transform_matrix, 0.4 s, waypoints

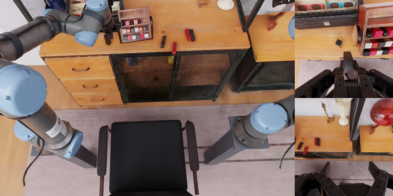R 375 -529 421, 48 1 -87, 2 -100 0, 87. L 476 179 182, 33 3 -95, 4 -100 -1, 23. Camera -280 -5 1078, 40 1 -91, -3 -100 -2
right matrix: 0.874 0.017 0.485 0.375 0.014 -1.000 0.011 -0.529 0.485 -0.003 -0.875 0.421; gripper: 0.087
left matrix: 0.945 0.039 0.326 0.476 0.032 -0.999 0.026 0.179 0.327 -0.014 -0.945 0.182; gripper: 0.023

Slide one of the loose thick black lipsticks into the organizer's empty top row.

left matrix: 0.702 0.119 0.702 0.524 0.084 -0.993 0.084 0.108 0.707 0.000 -0.707 0.236; gripper: 0.000
